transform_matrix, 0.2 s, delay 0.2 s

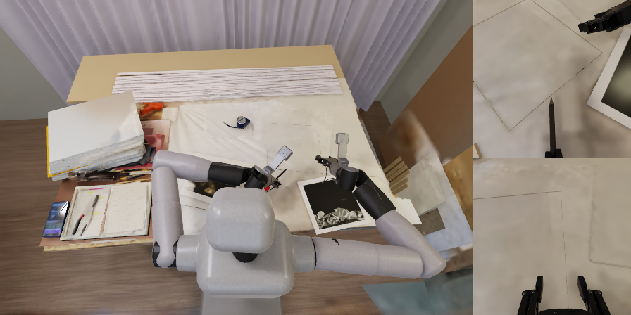R 462 -371 71, 72 2 -69, -9 -99 -12, 47. L 356 -141 56, 40 -39 -83, -70 -72 0, 6. Camera -149 19 1083, 52 1 -86, 1 -100 -1
right matrix: 0.685 -0.089 0.723 0.462 -0.150 -0.988 0.021 -0.371 0.713 -0.123 -0.691 0.071; gripper: 0.047
left matrix: 0.593 -0.699 0.400 0.356 -0.582 -0.715 -0.387 -0.141 0.556 -0.003 -0.831 0.056; gripper: 0.006

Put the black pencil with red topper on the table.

right matrix: 0.686 -0.089 0.723 0.462 -0.150 -0.988 0.021 -0.371 0.712 -0.123 -0.691 0.070
left matrix: 0.592 -0.699 0.402 0.357 -0.581 -0.716 -0.387 -0.141 0.558 -0.005 -0.830 0.076; gripper: 0.000
